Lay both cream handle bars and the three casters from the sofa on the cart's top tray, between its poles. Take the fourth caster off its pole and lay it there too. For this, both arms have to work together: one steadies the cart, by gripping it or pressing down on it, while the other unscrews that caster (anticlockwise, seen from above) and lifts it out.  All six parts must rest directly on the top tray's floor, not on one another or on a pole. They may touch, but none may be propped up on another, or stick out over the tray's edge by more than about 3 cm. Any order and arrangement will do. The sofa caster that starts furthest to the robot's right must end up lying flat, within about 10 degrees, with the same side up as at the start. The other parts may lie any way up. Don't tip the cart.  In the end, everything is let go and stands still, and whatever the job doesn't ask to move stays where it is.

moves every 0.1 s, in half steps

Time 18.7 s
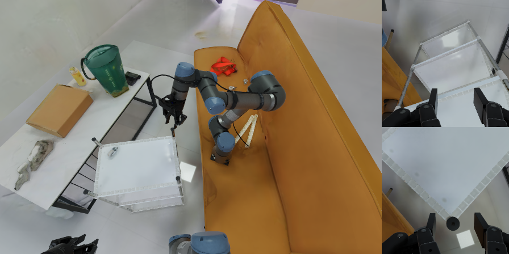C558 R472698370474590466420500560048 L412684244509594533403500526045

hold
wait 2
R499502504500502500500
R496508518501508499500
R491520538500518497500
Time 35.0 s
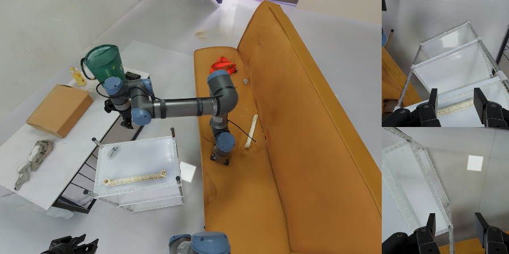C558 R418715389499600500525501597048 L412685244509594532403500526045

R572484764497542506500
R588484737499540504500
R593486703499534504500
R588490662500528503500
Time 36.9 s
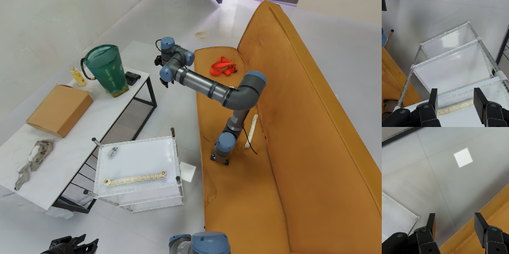C558 R465723469493600501570505571048 L412685244509594532403500526045

R685570622501536504500
R711576614503540503500
R732582598504542504500
R748586575504544504500
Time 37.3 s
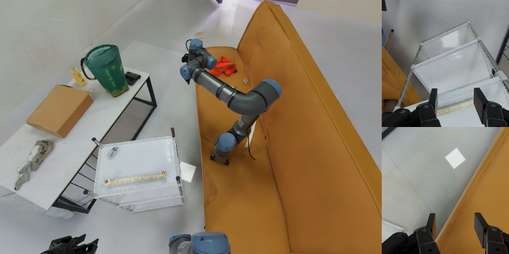C558 R503738489491599505585505552048 L412685244509594532403500526045

R762590547504544504500
R767592515504546504500
R767592484506546503500
R758592453506546503500
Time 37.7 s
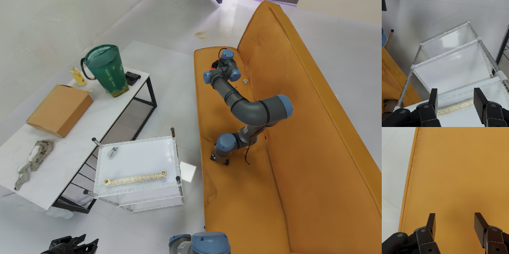C558 R551755491491599511597506525048 L412685244509594532403500526045

R745590424506544500500
R725588398506544500500
R701584380506544500500
R677580368506542500500
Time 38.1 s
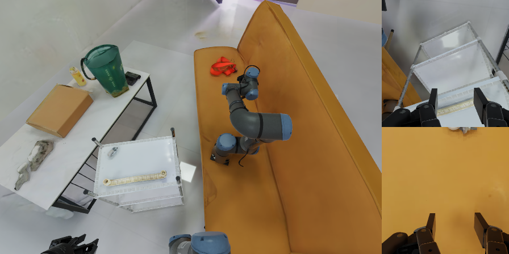C558 R591771473494599516600506498048 L412685244509594532403500526045

R650576361506538500500
R621570359504536499500
R597562363504532499500
R574552373504530499500
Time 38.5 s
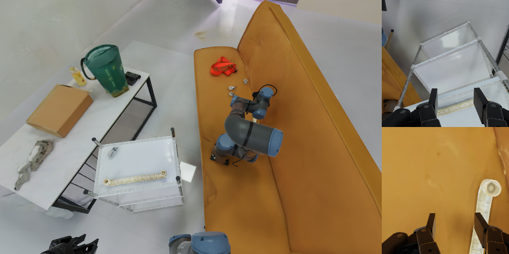C558 R613783448499598520597506476048 L412685244509594532403500526045

R554544390504524499500
R537536410501520499500
R525526435501514499500
R514516460501508499500
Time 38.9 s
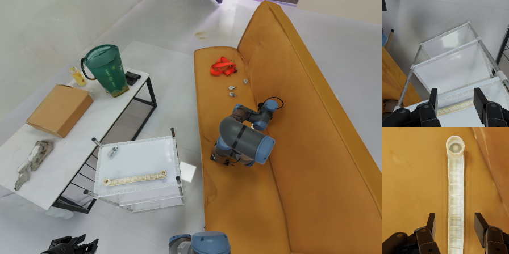C558 R620789432502598521593505465048 L412685244509594532403500526045

R505506483
R501502496
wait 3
R497506494496500501500
R491514489492500503500
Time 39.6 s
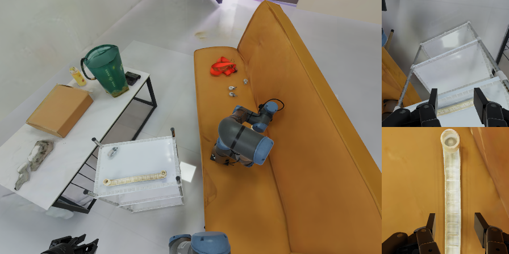C558 R620790430502598520593505464048 L412685244509594532403500526045

R488520483487500504500
R490520485490500504500
R491522486490500504500
R493522487490500504500
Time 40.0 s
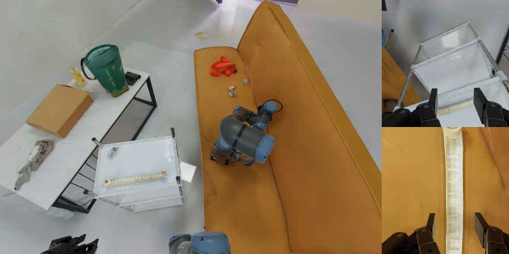C558 R618794428500599514593505464048 L412685244509594532403500526045

R494526489487500504500
R496526490489500503500
R497526497489498503500
R499526499490498504500
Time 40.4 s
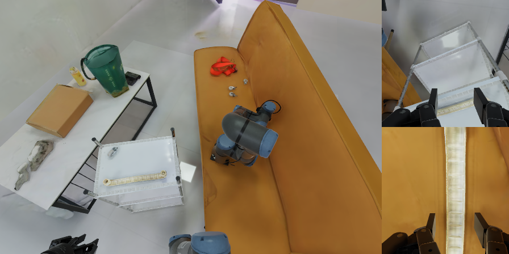C558 R617799426497600507593505464048 L412685244509594532403500526045

R500526500490500504500
R500526500490500504500
R501526501493500501500
R504528501
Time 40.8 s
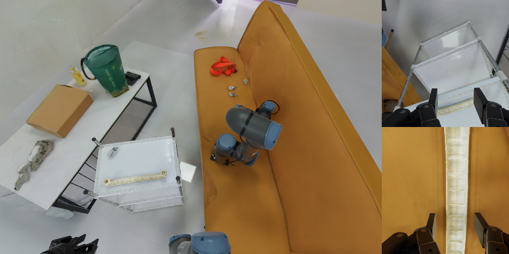C558 R617803426495600502593505464048 L412685244509594532403500526045

R503518500
R501518499
R503518500
R503522500
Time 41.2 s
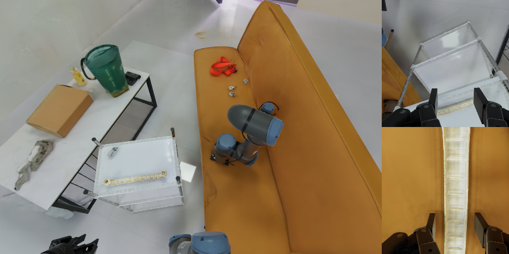C558 R618807426495600502593505464048 L412685244509594532403500526045

R503512500500500500460
R501502499500500500460
R501498499500500500460
R500498500500500500471
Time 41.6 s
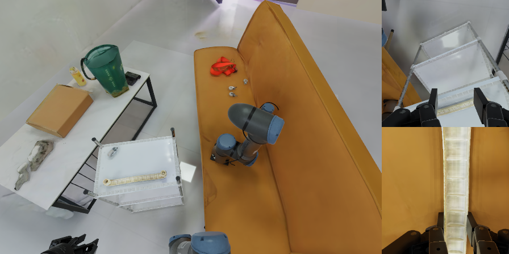C558 R618808426495600502593505464027 L412685244509594532403500526045

R501498501500500500473
R501496501500500500473
R499488501500500500473
R494480500
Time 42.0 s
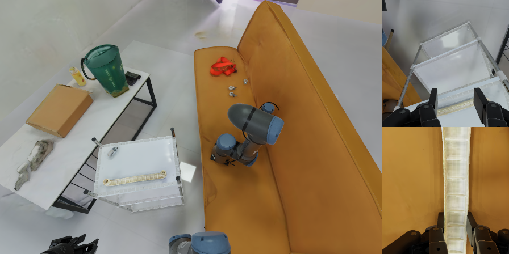C558 R618807426495600502593505464027 L412685244509594532403500526045

R494472500
R494470500
R496470501
R493470501
